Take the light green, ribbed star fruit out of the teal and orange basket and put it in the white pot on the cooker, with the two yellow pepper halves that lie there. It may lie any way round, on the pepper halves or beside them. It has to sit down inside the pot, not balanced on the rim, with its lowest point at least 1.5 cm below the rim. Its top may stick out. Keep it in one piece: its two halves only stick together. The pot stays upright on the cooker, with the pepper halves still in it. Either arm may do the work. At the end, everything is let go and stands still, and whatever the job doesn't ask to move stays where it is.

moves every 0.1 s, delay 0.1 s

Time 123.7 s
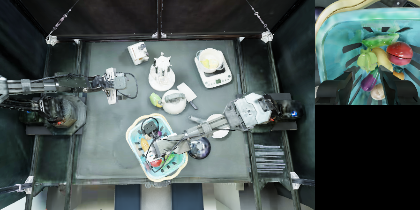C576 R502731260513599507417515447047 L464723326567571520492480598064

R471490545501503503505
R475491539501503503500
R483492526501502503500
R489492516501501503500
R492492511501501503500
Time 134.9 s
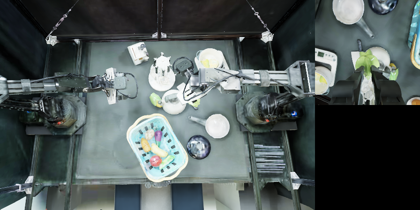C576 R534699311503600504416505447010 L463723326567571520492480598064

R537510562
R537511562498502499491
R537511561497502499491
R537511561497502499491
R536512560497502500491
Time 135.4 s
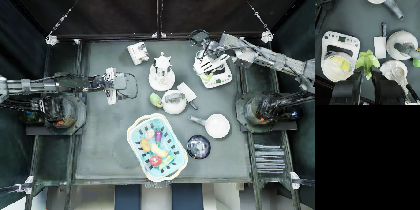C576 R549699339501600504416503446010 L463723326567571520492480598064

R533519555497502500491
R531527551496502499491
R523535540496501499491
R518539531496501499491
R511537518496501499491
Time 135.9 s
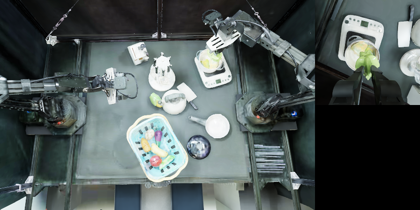C576 R560705361498600505415501447010 L463723326567571520492480598064

R507534510496501498491
R504525504496501498491
R502519501496501498491
R502515500496501498491
R502514499496501498491
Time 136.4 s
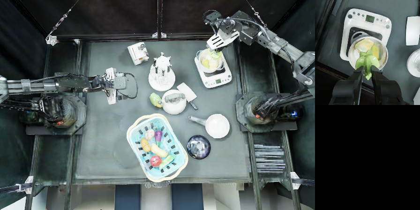C576 R561710364498600505415501447010 L463723326567571520492480598064

R502514499496501498491
R502514498496501498491
R501510499497501498491
R501506499
R500503500
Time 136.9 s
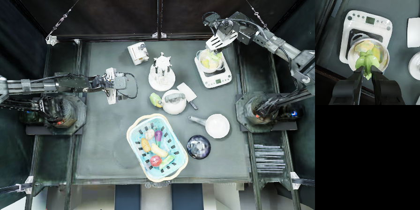C576 R562713364500600502415501447010 L463723326567571520492480598064

hold
hold
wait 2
R500507500
R499515500
R498522500
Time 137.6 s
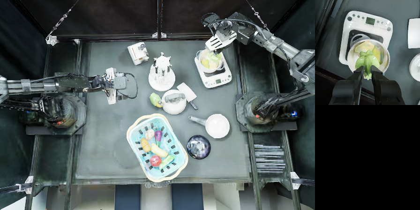C576 R562716364500600501415501447010 L463723326567571520492480598064

R498526500
R498524500
R498521500
R498516499
R499513499
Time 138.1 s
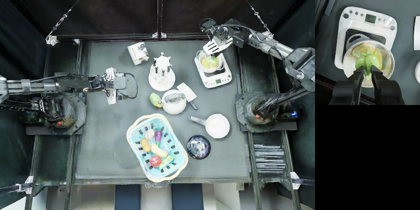C576 R561725365500600501415501448010 L463723326567571520492480598064

R499507498
R500504498
R500504497
R500503497
R500503497
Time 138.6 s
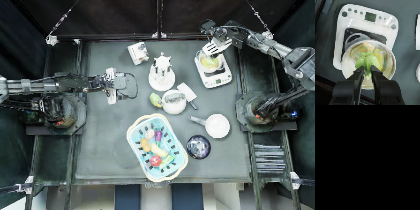C576 R561726365500600502415501448010 L463723326567571520492480598064

R500503498
R499502498
hold
hold
hold
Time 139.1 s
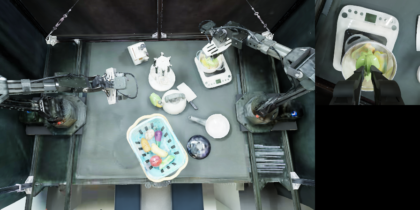C576 R561727364500600501415501448011 L463723326567571520492480598064

R499500500500499501520
R499499500500499501520
R499499500500500500516
hold
R500498501
R500497502
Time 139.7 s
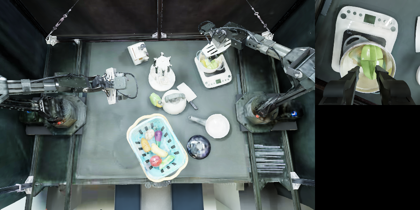C576 R561727364500600500415501448028 L463723326567571520492480598064

R500498502
R500490502
R500482501
R500470502
R499461502
R501456500
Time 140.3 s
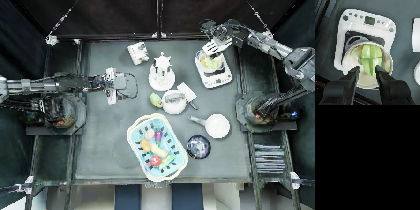C576 R561720363501600500415501447028 L463723326567571520492480598064

R504454497
R508463493
R510472490
R507484492
R504491497
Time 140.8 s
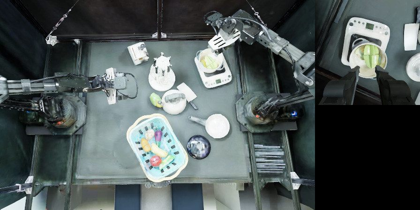C576 R564707360501600500415501447028 L463723326567571520492480598064

R502496499
R501498500
R501498500
R501498500
R501498501
hold
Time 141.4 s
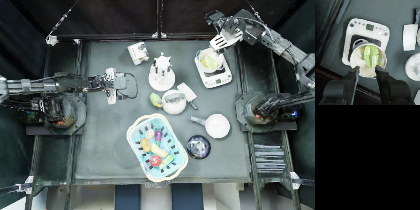C576 R564706360500600501415501447028 L463723326567571520492480598064

hold
hold
hold
hold
hold
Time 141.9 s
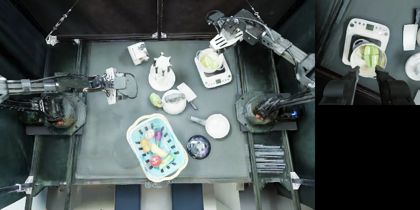C576 R564706360500600501415501447028 L463723326567571520492480598064

hold
hold
hold
hold
hold
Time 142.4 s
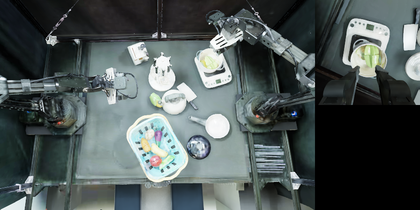C576 R564706360500600501415501448028 L463723326567571520492480598064

hold
hold
hold
hold
hold
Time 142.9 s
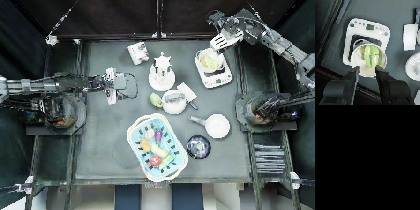C576 R564706360500600501415501448028 L463723326567571520492480598064

done
